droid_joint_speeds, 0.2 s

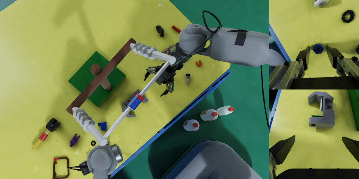R joints 7 50 -57 67 30 -9 -61, 542 -87 70, -2 56 -83, 100 6 2, 100. L joints 11 -45 38 -90 -154 -24 -82, 462 238 13, 0 1 -100, 96 -29 0, 36. Camera 463 91 957, 14 -13 -98, -67 -74 0

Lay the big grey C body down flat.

[-0.09, 0.08, 0.05, -0.09, 0.08, 0.01, 0.07, 0.00, 0.00, 0.00, 0.00, 0.00, 0.00, 0.00, 0.00, 0.64]
